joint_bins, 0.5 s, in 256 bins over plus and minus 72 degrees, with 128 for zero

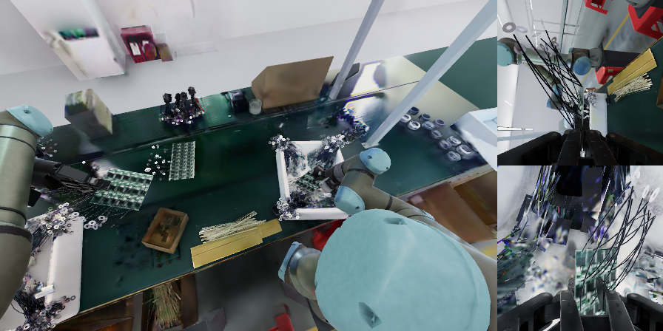R joints 38 -95 142 -142 -74 18, 382 -404 60, 29 10 -95, 89 33 31, 31. L joints 105 -56 63 -26 -139 77, 492 308 316, -42 -88 -22, 10 20 -97, 3. Camera 151 -2 779, 49 -18 -85, -33 -94 0

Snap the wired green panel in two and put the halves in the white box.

131 131 127 128 123 131 167 128 128 128 128 128 128 1
